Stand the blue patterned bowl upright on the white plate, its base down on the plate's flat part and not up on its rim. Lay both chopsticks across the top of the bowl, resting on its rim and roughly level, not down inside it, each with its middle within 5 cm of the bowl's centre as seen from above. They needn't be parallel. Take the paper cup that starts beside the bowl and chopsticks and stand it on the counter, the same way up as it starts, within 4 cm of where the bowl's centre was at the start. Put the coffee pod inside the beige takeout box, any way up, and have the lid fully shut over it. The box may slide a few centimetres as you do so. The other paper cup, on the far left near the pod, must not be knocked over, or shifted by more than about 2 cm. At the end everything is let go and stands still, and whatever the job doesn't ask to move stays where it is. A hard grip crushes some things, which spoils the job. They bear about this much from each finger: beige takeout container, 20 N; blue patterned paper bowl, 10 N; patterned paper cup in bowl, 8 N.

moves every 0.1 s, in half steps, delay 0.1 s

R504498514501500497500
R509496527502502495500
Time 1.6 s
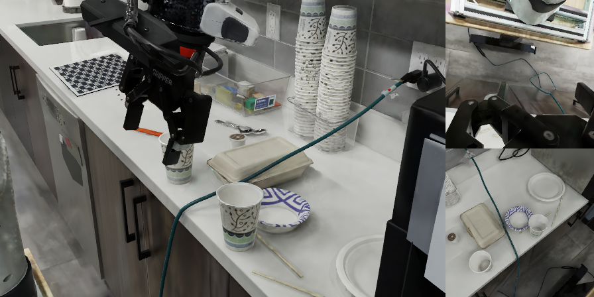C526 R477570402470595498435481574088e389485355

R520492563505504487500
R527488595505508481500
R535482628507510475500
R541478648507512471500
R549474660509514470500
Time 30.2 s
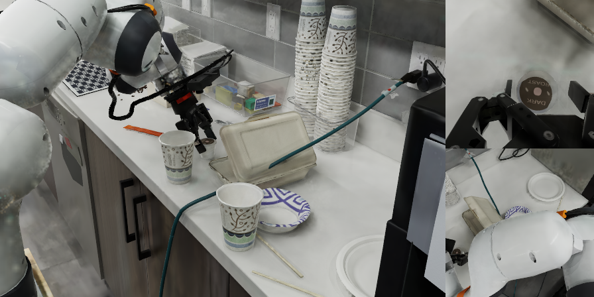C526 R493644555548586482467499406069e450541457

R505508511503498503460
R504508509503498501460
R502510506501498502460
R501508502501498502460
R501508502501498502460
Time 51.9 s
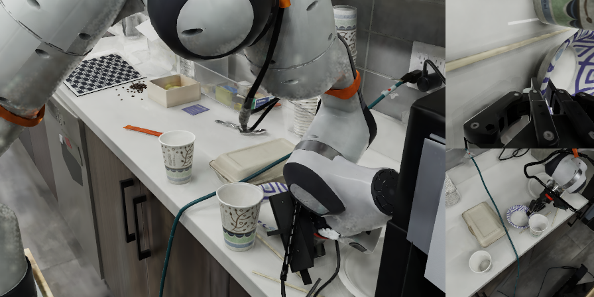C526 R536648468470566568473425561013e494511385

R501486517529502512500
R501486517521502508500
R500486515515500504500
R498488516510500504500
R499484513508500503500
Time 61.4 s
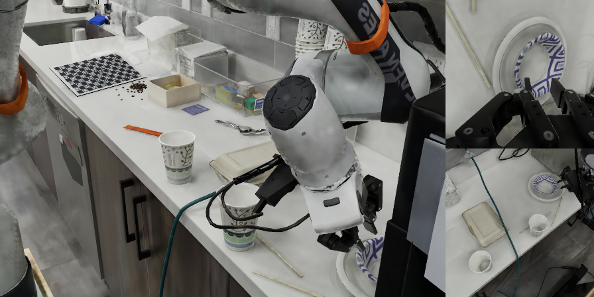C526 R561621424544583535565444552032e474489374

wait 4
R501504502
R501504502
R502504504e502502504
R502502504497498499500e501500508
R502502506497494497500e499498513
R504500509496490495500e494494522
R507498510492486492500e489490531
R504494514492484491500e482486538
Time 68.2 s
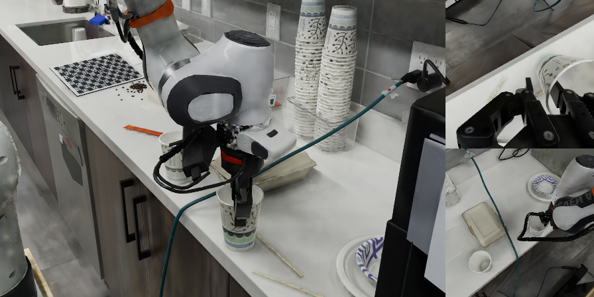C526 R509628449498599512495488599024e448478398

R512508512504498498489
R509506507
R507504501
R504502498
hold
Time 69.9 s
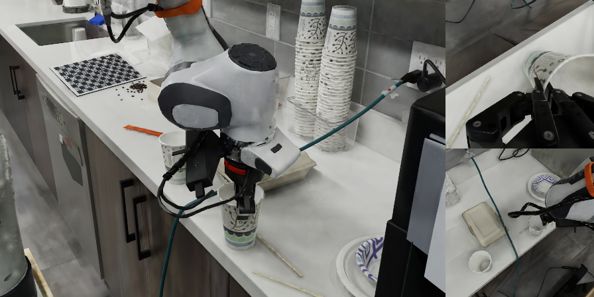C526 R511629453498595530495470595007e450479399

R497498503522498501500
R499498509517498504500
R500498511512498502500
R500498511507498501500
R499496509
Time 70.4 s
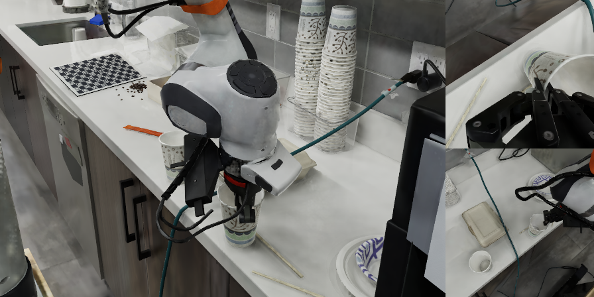C526 R511629452498591541494459591007e451479398

R499494507
R499482507499500503500
R500472504497500503500
R499460503491500504500
R496450500488502503500
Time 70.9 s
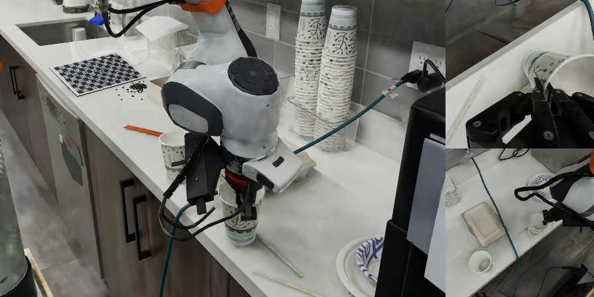C526 R511628453498592540493460592007e450478397

R492454497490502502500
R486462493490502502500
R481474491493502503500
R478484490495502504500
R481490491498502505500
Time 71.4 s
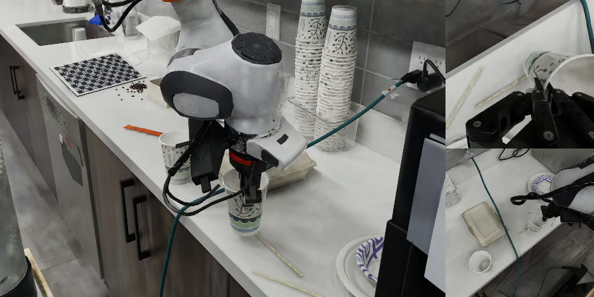C526 R513622454499594535493465593007e446477395

R481492491
R483492492
R483492492
R486492493
R490494496
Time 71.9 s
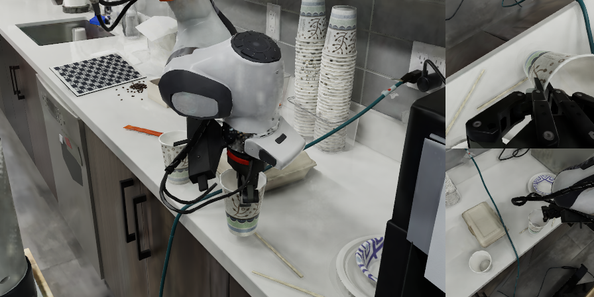C526 R512622453498594535494465594007e445476395

R495496498
hold
hold
hold
hold
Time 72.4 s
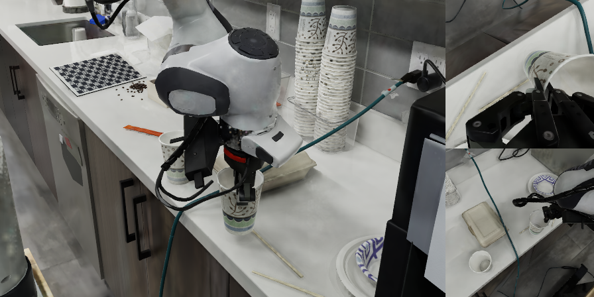C526 R510621453497594534494466594007e443476394

R508502508
R513502516
R532504539497500499500
R549506559
R571510585
R585518598496502502500
R591526602
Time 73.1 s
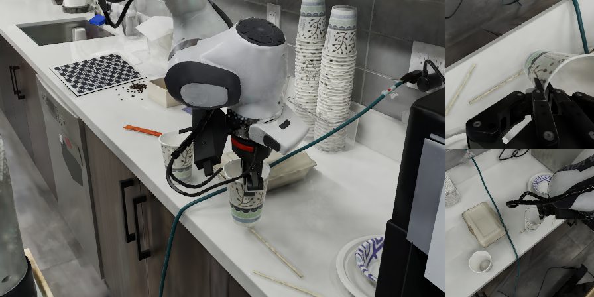C526 R515619459498595533493467594007e446477396

R591532602497502503500
R575542585497500503500
R562548569
R542554547494500502500
R529556531
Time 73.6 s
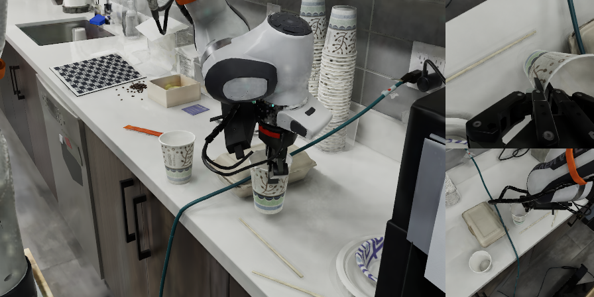C526 R527621472498595530494470595007e456482403

R520550522492502501500
R518544516491502499500
R517534514488500498500
R515528515487500499500
R513524516488500498500
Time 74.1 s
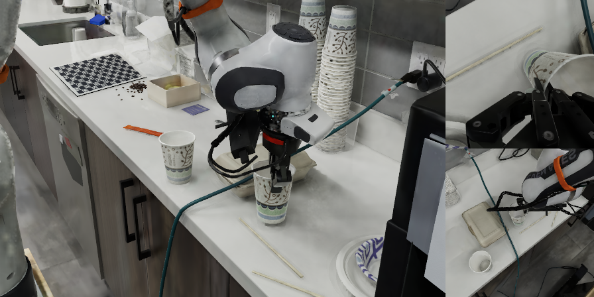C526 R528627473498597524494476597007e460486408

R511522515491500499500
R511520515494500502519
R510518513496500502519
R512518512499500503516
R510518513499500503506
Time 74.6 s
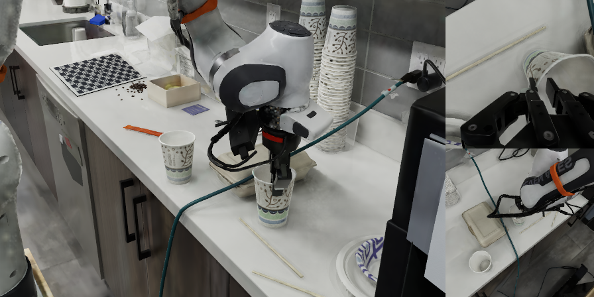C526 R529628474499598519494481598023e460487410

R509516511
R506512508
R504506505
R502502504
hold
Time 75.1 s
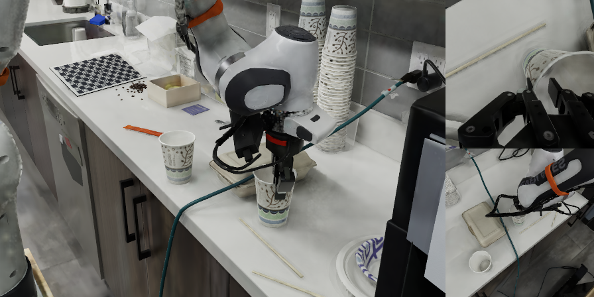C526 R530630475498598518494481598026e462488411

R497496499
R497496499
R497496497
R497496497
R497496497
R497496497
R497496497
R497496497
R497496497
R497496497
R497496497
R497498497
R497498497
R497500497
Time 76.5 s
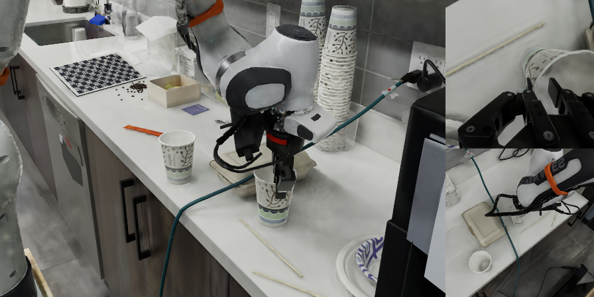C526 R530630476498598519494481598026e462488411

hold
hold
hold
R501494502
R501486502
R501466502
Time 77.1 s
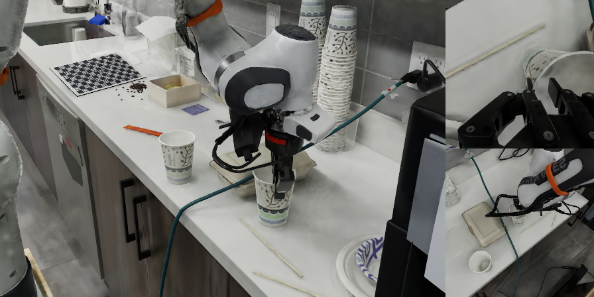C526 R530630475498598519494481598026e461488411

R500450500
R501434482497506499500
R501426467496510500500
R501436432492522501500
R502450403490530502500
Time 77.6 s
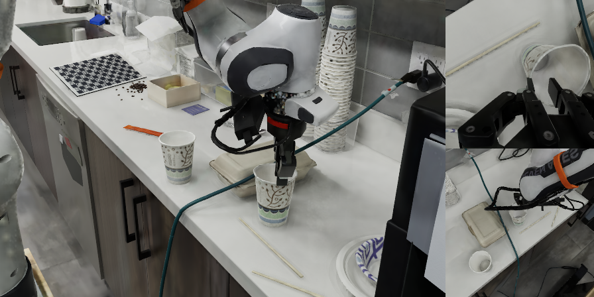C526 R531620473498598518498482598026e457484407

R503472375486540502500
R502490358484548503500
R501514350482552503500
R500530348483554505500
R503542364484548504500
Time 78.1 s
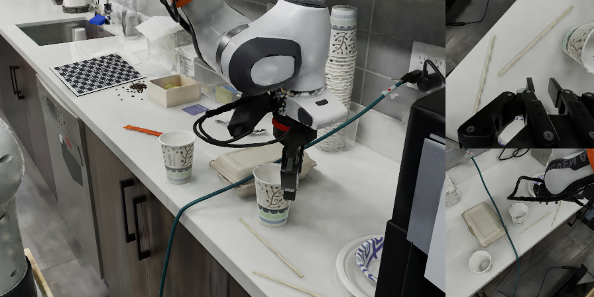C526 R532617449500600508527492596026e451479399

R505548380486542502500
R510538415489532500500
R513530444492522497500
R517520473496512495500
R519514488498504494500
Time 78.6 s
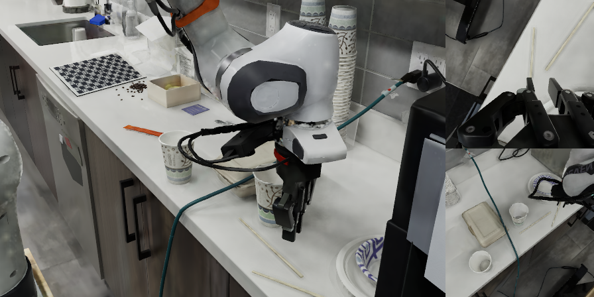C526 R531623429497600501549501587026e452479396

R520512496
R521510498
R521510498
R521510498
R517510499
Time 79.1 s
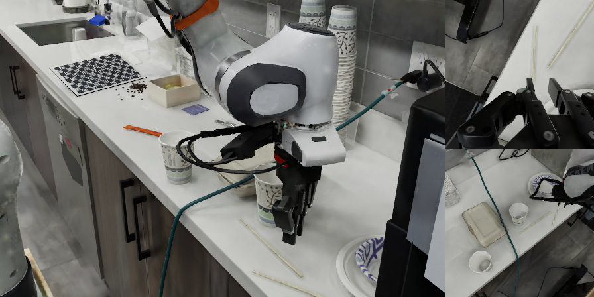C526 R531623428498600500550501586026e452479396

R512508502
R508504503
R505500507
R505498507
R504498505
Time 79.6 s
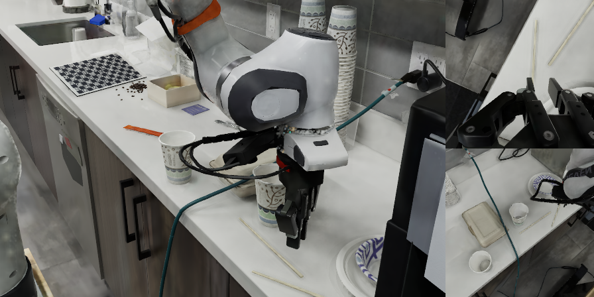C526 R533625428500600500550500587026e453479397

hold
hold
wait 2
R501510497
R505520496
R516552491
